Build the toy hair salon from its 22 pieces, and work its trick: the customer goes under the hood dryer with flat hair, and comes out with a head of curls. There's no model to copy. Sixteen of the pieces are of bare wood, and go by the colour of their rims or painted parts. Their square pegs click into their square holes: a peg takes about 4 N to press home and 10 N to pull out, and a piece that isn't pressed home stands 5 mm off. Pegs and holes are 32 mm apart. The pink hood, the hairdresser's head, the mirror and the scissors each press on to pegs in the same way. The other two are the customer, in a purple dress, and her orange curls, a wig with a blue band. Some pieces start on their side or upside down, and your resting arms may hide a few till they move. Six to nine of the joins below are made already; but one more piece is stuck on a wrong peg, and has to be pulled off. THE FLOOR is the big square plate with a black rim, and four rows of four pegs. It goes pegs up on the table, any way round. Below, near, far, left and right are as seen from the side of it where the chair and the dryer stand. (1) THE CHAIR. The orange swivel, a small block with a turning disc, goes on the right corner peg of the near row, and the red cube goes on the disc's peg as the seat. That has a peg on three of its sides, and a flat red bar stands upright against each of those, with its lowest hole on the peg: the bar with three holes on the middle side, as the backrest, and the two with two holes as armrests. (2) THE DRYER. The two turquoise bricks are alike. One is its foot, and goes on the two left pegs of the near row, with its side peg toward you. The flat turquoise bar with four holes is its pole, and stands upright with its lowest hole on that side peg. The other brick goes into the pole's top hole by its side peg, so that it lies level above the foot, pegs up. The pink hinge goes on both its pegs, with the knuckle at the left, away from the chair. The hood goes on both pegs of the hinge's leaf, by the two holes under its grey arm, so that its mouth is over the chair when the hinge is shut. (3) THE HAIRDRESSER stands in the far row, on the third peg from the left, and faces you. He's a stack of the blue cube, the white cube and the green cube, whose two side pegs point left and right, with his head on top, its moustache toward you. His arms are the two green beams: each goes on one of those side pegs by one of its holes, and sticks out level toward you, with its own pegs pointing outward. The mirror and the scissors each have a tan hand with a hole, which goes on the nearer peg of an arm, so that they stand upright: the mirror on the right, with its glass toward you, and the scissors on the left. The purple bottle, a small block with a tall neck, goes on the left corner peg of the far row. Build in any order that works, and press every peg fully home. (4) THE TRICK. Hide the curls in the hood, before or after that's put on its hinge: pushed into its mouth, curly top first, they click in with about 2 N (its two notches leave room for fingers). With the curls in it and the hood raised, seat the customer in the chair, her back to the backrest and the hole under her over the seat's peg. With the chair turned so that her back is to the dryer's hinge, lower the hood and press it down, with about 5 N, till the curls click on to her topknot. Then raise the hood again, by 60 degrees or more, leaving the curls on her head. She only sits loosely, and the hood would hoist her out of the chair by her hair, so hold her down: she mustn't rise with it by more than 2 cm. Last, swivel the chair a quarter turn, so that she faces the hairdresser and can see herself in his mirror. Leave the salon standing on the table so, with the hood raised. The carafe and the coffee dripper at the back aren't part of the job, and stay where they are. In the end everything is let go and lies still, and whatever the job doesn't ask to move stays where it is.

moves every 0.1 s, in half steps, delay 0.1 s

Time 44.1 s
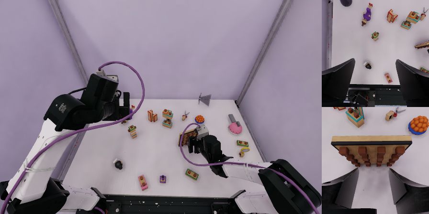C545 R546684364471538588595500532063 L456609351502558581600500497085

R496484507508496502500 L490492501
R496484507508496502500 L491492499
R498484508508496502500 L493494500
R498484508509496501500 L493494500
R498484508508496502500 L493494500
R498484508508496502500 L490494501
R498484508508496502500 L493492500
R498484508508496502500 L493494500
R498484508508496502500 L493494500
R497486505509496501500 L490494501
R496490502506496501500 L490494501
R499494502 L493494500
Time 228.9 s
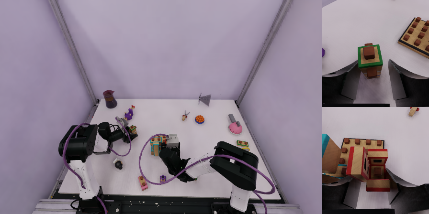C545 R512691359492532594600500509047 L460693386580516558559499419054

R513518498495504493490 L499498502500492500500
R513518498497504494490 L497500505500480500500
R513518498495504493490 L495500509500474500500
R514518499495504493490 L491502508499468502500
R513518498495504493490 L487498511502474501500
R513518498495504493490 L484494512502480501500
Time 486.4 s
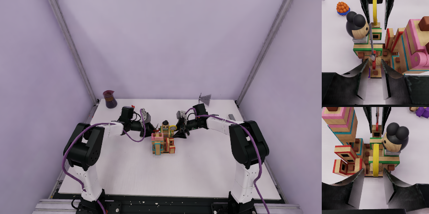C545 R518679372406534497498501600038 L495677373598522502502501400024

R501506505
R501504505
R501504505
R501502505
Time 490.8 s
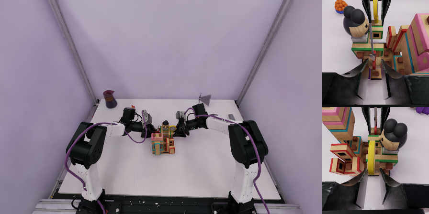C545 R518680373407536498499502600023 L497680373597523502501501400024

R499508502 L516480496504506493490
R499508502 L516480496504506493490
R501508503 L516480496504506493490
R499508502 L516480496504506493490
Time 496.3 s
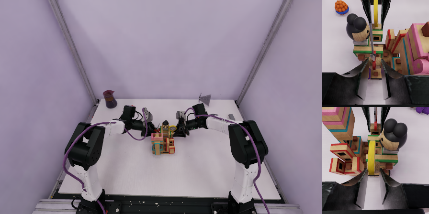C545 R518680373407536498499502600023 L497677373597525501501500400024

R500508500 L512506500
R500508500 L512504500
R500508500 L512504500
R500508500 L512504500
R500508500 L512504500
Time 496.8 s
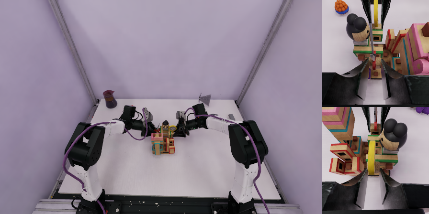C545 R518680373407536498499502600023 L497677373597525501501500400024

R500508500 L511504502
R500508500 L511504502
R500508500 L509502501
R500508500 L507502500
R499508502 L507502500
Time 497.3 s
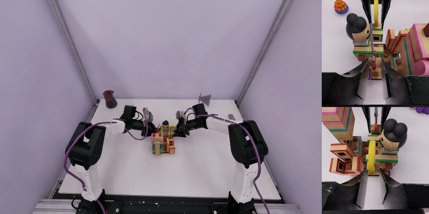C545 R518680373407536498499502600023 L497678373597525500501499400024

R500508500 L505510491495502497490
R500508500 L501518482487502499490
R500508500 L500524477484502500490
R500508500 L499528474481502501490
R500508500 L499530474480502502490
R500508500 L498532476480502502490
R500508500 L500528472481502501490
R500506500 L500524472481502501490
R500506500 L502520476484502500490
R500506500 L504518481487502499490
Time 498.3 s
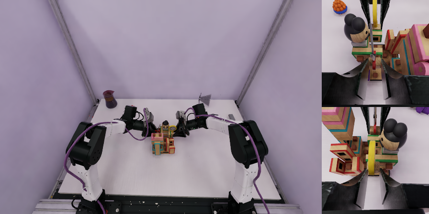C545 R518680373407536498499502600023 L498678373597525500500499400024

R500506500 L506516485487502499490
R500506500 L508514486489502498490
R500506500 L507514488489502498490
R500506500 L507514488489502498490
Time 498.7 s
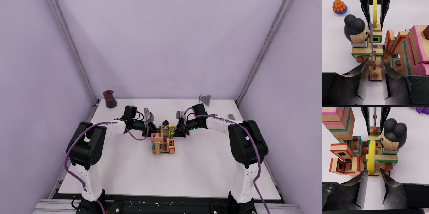C545 R518680373407536498499502600023 L498678373597525500500499400024

R500508500 L507514488491502499490
R500506500 L507514488491502499490
R500506500 L505514487491502499490
R500506500 L505514487491502499490
R500506500 L505514487491502499490
R500506500 L505514487491502499490
R500508500 L505514487491502499490
R500506500 L505514487491502499490
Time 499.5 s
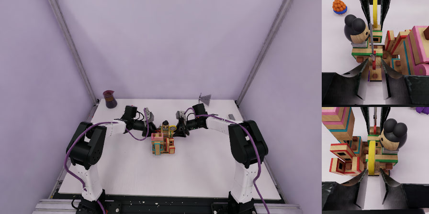C545 R518680373407536498499502600023 L499678373597525500500498400024

R500506500 L503512488491502499490
R500506500 L500512488491500499490
R500506500 L498512487491500499490
R500506500 L498512487493500500490
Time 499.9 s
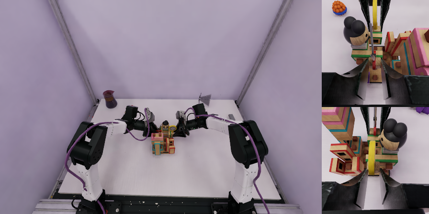C545 R518680373407536498499502600023 L499678373597524500500498400024

R500506500 L498512487493502500490
R500506500 L498512487493502500490
R500508500 L498512487493502500490
R500506500 L498512487493502500490
R500506500 L497512489493502500490
R500506500 L498512487493502500490
R500506500 L497512489493502500490
R500508500 L497512489493502500490
R500506500 L498512487493502500490
R500506500 L498512487493502500490
R500506500 L497512489493502500490
R492500491498496503490 L504504486497504498490
R483494481496492507490 L509496484500508496490
R481494480496490507490 L511496485500508496490
R483494481496492507490 L508496486500508496490
R483494481496492507490 L508496486500508496490
R483494481496492507490 L508496486500508496490
R483494481496492507490 L508496486500508496490
R490500485495494504490 L501502491499504497490
R498504487495498501490 L496506495498500499490
R502508489493500500490 L490508497497498501490
R506512490492500498490 L487512499496496502490
R511514493491502495490 L483514502495494504490
R515518495491504495490 L479516504495492504490
R519522495491506492490 L475520507494490506490
R520522498491506492490 L473520507494490506490
R521522496491506492490 L474520508494490506490
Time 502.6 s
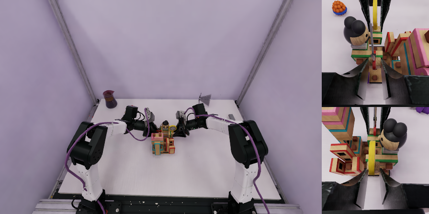C545 R518680373407536498499502600023 L500678373597524500500497400023

R521522496491506492490 L476520505494492506490
R520522498491506492490 L479520504494492506490
R518522497491506492490 L479520504494492506490
R518522497491506492490 L479520504494492506490
R518522497491506492490 L477520503494492506490
R518520497491506492490 L477520503494492506490
R518520497490506494490 L479520504494492506490
R518520497490506494490 L479520504494492506490
R518520497490506494490 L479520504494492506490
R518522497491506492490 L479520504494492506490
R519522495491506492490 L480520502494492506490
R519522495491506492490 L480520502494492506490
R519522495491506492490 L480518502492492507490
R519522495490506494490 L480520502492492507490
R519522495490506494490 L480520502492492507490
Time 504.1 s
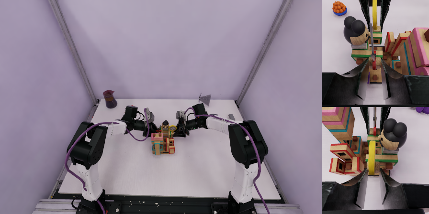C545 R518680373407536498499502600023 L499678373597524500500498400023

R519520495490506494490 L480520502492492507490
R519522495491506492490 L480518502492492507490
R519522495491506492490 L480520502492492507490
R519522495491506492490 L480520502492492507490
R519522495491506492490 L480520502492492507490
R519522495491506492490 L480520502492492507490
R518520497491506495490 L480520502492492507490
R504500498497500501490 L483518502492492507490
R489480498503496506490 L482518503493492508490
R489482498504496505514 L482518503493492508490
R494484499502496504514 L484516504493492508490
R496486500502498504513 L485516503494494506490
R496482500503496506500 L487514502494494506490
R495474501505496507500 L489514503494494506490
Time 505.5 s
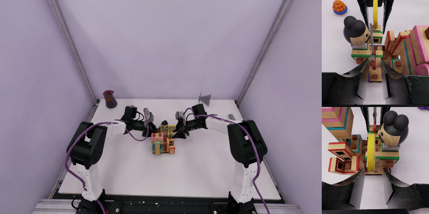C545 R518681373407538498499503600036 L499678373597524500501497400023

R494472499507496508500 L489516503494494506490
R494472499507496508500 L489514503494494506490
R493470500507496508500 L489516503494494506490
R494470499506496510500 L489516503496494507490
R508466498506500510500 L489514503494494506490
R524462498505504507500 L489514503494494506490
R556454495505514507500 L489514503494494506490
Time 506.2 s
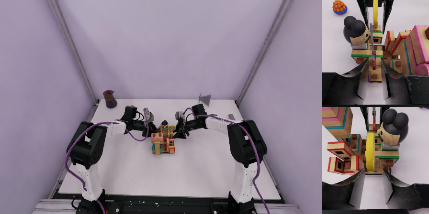C545 R518682373408538498500504600036 L499678373597524500501497400023

R582440494507520508500 L489514503496494507490
R619430506510540506500 L489516503494494506490
R636424520514552504500 L489514503494494506490
R646434526513566501505 L490514501494494506490
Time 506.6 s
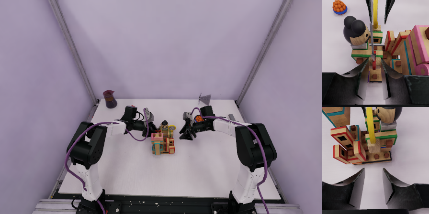C545 R531681371409540510514507599036 L499678373597524500501497400023

R649444537515572502505 L490514501494494506490
R652454544518578501506 L490514501494494506490
R656456550521580500500 L490514501494494506490
R658456554529580498500 L490514501494494506490
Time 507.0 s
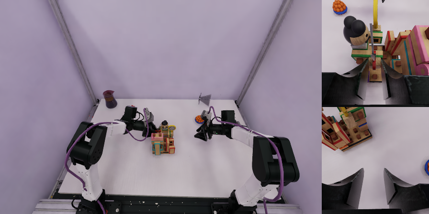C545 R554679374420543542550507586042 L499678373597524500501497400023

R661452558535578495500 L490514501494494506490
R663450557539572492500 L490514501494494506490
R663448557540566491500 L490514501494494506490
R661444553536552493500 L490514501494494506490
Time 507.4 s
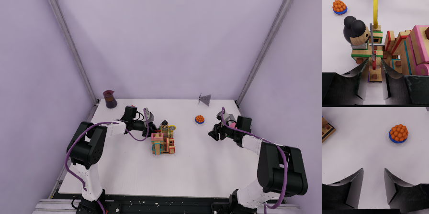C545 R579681379446544572580501560042 L499678373597524500501497400023

R657446549531542495500 L490514501494494506490
R647454541522528499500 L490514501494494506490
R637454539517520498500 L490514501494494506490
R621446538519510499500 L490514501494494506490
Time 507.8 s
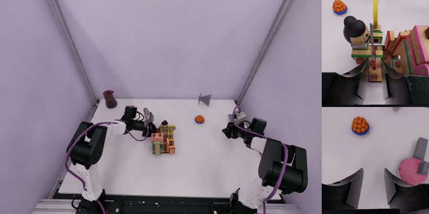C545 R603681384467541585593498537042 L499678373597524500501497400023

R604448528515504502500 L490514501494494506490
R586458519511498504500 L490514501494494506490
R575462513509496505500 L490514501494494506490
R556470516510494503500 L490514501494494506490
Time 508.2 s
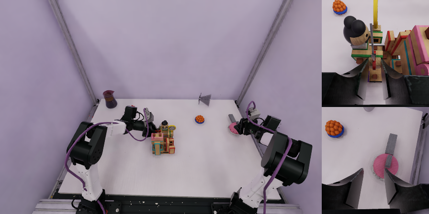C545 R621679388475540588596500528042 L499678373597524500501497400023

R542476519512492503500 L490514501494494506490
R519484523513490501500 L490514501494494506490
R504486525513490498500 L490514501494494506490
R500472521516490496500 L490514501494494506490
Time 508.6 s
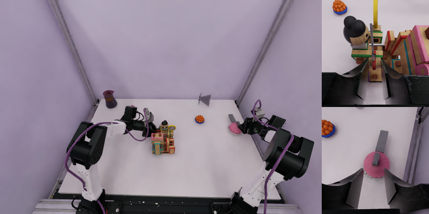C545 R627683390474541588596504526042 L499678373597524500501497400023

R502456520520490493500 L489514503494494506490
R505446519521492491500 L490514501494494506490
R506446517521492491500 L489514503494494506490
R506446517521492491500 L490514501494494506490
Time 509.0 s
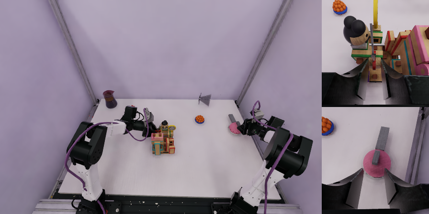C545 R627685390474542587596506526042 L499678373597524500501497400023

R506446517521492491500 L490514501494494506490
R506446517521492491500 L490514501494494506490
R506446517520492493500 L490514501494494506490
R504448516520492493500 L490514501494494506490
R505450515518492492500 L490514501494494506490
R503456511516494493500 L489514503494494506490
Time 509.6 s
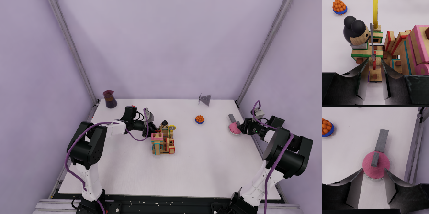C545 R628684391474540588596504527042 L499678373597524500501497400023

R503458511515494495500 L490514501494494506490
R503458511515494495500 L490514501494494506490
R503458511515494495500 L490514501494494506490
R503458511515494495500 L490514501494494506490
R503458511515494495500 L490514501494494506490
R504462509515494495500 L490514501494494506490
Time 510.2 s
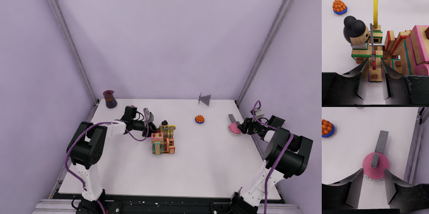C545 R628683392473539588596503528042 L499678373597524500501497400023

R501468505512496495500 L490514501494494506490
R501476503506498497500 L490514501494494506490
R500482500 L490514501494494506490
R500484500 L490514501494494506490
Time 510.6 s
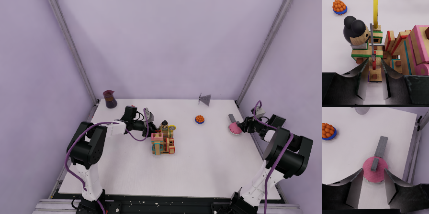C545 R628681393472536589595501530042 L499678373597524500501497400023

R500484500 L490514501494494506490
R501484498 L490514501494494506490
R501484498 L490514501494494506490
R501486498 L490514501494494506490
R498486499 L490514501494494506490
R508490507504508498500 L490514501494494506490
R515496513502518497500 L490514501494494506490
R515498518502524497500 L490514501494494506490
R513506517501528498500 L490514501494494506490
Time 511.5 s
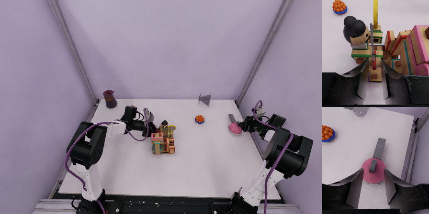C545 R629679394474535590596500527042 L499678373597524500501497400023

R503514515500528500500 L490514501494494506490
R498522511499528502500 L490514501494494506490
R499526509497530501500 L490514501494494506490
R502524508498530499500 L490514501494494506490
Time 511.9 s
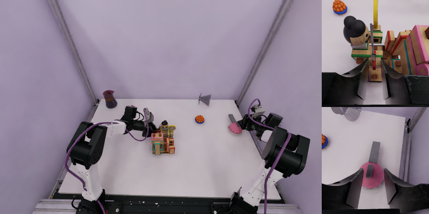C545 R629679397484533593598499518042 L499678373597524500501497400023

R500526507498526499500 L490514501494494506490
R498528503497522501500 L490514501494494506490
R499532502497520501500 L490514501494494506490
R499532497496516502500 L490514501494494506490
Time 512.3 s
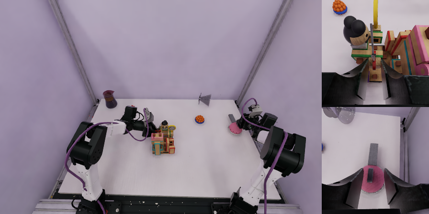C545 R629680399492532594600498509042 L499678373597524500501497400023

R496536495494512503494 L490514501494494506490
R494540494494510503494 L490514501494494506490
R492542493492510502495 L490514501494494506490
R493540492492508502500 L490514501494494506490
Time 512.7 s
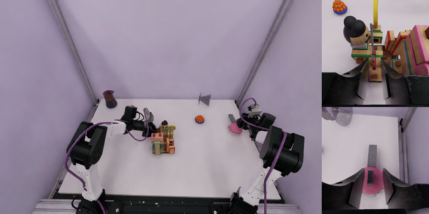C545 R629680400495531595600498506037 L499678373597524500501497400023

R494536490492508502500 L490514501494494506490
R499534490492506502500 L490514501494494506490
R499534490492506502500 L490514501494494506490
R497534489492506502500 L490514501494494506490
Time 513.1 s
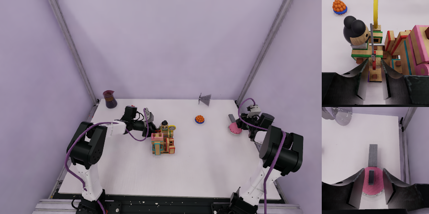C545 R628681400496532595600498505037 L499678373597524500501497400023

R497534489492506502500 L490514501494494506490
R497534489492506502500 L490514501494494506490
R497534489492506502500 L490514501494494506490
R497532489492506502500 L490514501494494506490
R496530491494504503500 L490514501494494506490
R499520495 L490514501494494506490
R499512497 L490514501494494506490
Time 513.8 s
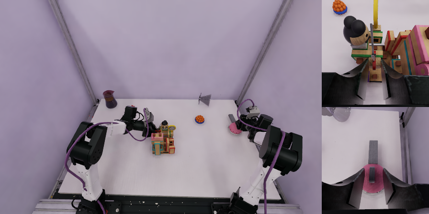C545 R628684399497534594600499504037 L499678373597524500501497400023

R499508497 L490514501494494506490
R499508497 L490514501494494506490
R499508497 L490514501494494506490
R499508497 L490514501494494506490
R499508497 L490514501494494506490
R499508497 L490514501494494506490
R499508497 L490514501494494506490
R498506499 L490514501494494506490
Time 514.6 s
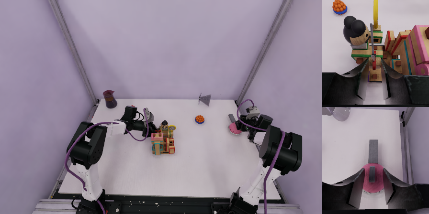C545 R628684399497534594600500503037 L499678373597524500501497400023

L490514501494494506490
L490514501494494506490
L490514501494494506490
R500500500500500500463 L490514501494494506490
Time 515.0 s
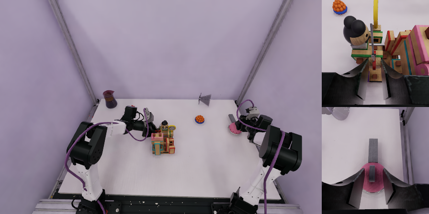C545 R628685399497535594600500503037 L499678373597524500501497400023

R500500500500500500463 L490514501494494506490
R500500500500500500476 L490514501494494506490
R500500500500500500491 L490514501494494506490
R500500500500500500491 L490514501494494506490
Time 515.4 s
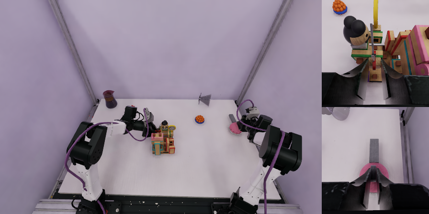C545 R628685399497534594600500503010 L499678373597524500501497400023

R500500500500500500491 L490514501494494506490
L490514501494494506490
L490514501494494506490
L490514501494494506490
L490512501494494506490
L490512501494494506490
L490514501494494506490
L490514501494494506490
L490512501494494506490
R500484500 L490512501494494506490
R500468500 L490514501494494506490
R497438501 L490514501494494506490
R496406500 L490514501494494506490
R469398510501490498491 L490512501494494506490
R445396524506480497491 L490514501494494506490
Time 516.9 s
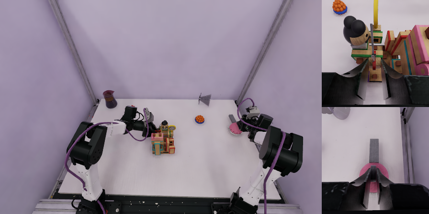C545 R627682398497537593600501503010 L499678373597524500501497400023

R420414530506474497491 L490514501494494506490
R435444520504478498491 L490514501494494506490
R432452518504476498491 L490514501494494506490
R432444521506476497491 L490514501494494506490
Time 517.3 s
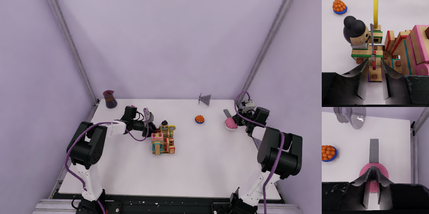C545 R617675402488536593599501512010 L499678373597524500501497400024

R419434529510474494491 L490514501494494506490
R429434526510476494491 L490514501494494506490
R427440527510480494491 L490514501494494506490
R429444526510482494491 L490514501494494506490
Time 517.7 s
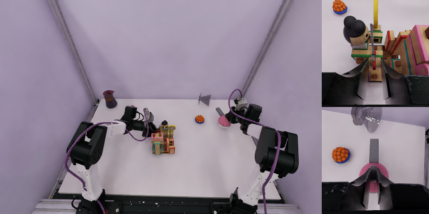C545 R606674406479536591598502522010 L499678373597524500501497400024

R422444531510484494491 L490514501494494506490
R417448535510484494491 L490514501494494506490
R420452539509486496491 L490514501494494506490
R439462534506490497491 L490512501494494506490
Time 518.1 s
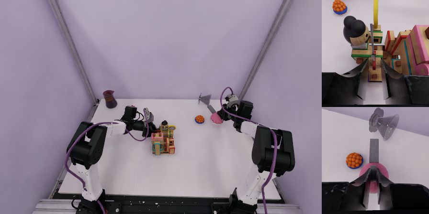C545 R592670410470534589595500532010 L499678373597524500501497400024

R439472534504490498491 L490514501494494506490
R439482534498488499491 L490514501494494506490
R452484528497490501491 L490512501494494506490
R454484524497488501491 L490514501494494506490
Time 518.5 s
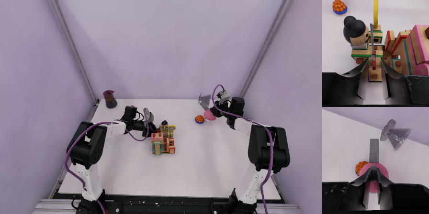C545 R581668415464532588592498538011 L499678373597524500501497400024

R460484521496488500491 L490514501494494506490
R463484520496488500491 L490512501494494506490
R461488519496488500491 L490514501494494506490
R467492513497488501491 L490514501494494506490
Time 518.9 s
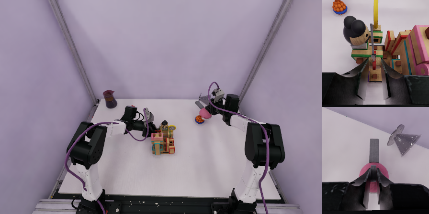C545 R575668418460534585590499543011 L499678373597524500501497400024

R473496510498488499491 L490512501494494506490
R476494509498490499491 L490512501494494506490
R483488506500492500491 L490514501494494506490
R487486506503492499491 L490512501494494506490
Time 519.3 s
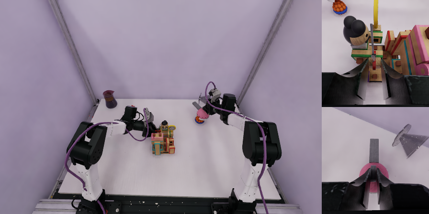C545 R572670419457536583589501545011 L499678373597524500501497400024

R492490507503494499491 L490514501494494506490
R494496506503494499491 L490514501494494506490
R494496506503494499491 L490514501494494506490
R494490506505494499490 L490514501494494506490
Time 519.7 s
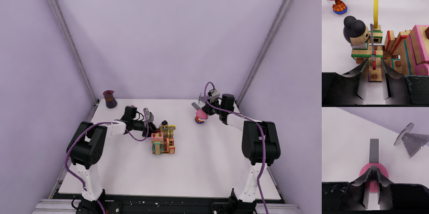C545 R571672419457537582589501546011 L499678373597524500501497400024

R494484506505494499491 L490514501494494506490
R494480506507494500491 L490514501494494506490
R494480506507494500491 L490514501494494506490
R494480506507494500491 L490514501494494506490
R494480506507494500491 L490514501494494506490
R494482506507494500491 L490512501494494506490
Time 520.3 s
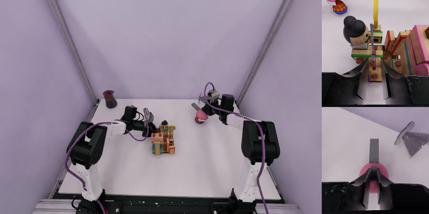C545 R571672419457537582589502546011 L499678373597524500501497400024

R494482506505494499491 L490514501494494506490
R497484505505496499491 L490514501494494506490
R497484505505496499491 L490512501494494506490
R497484505505496499491 L490514501494494506490
R497484505505496499491 L490512501494494506490
R497484505505496499491 L490512501494494506490
R497484505505496499491 L490514501494494506490
R497484505505496499491 L490514501494494506490
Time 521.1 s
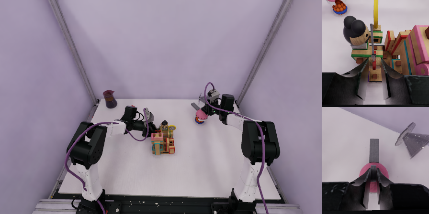C545 R570672419456536582588502547011 L499678373597524500501497400024

R499484506 L490514501494494506490
R499486506 L490514501494494506490
R501486505 L490512501494494506490
R501488505 L490512501494494506490
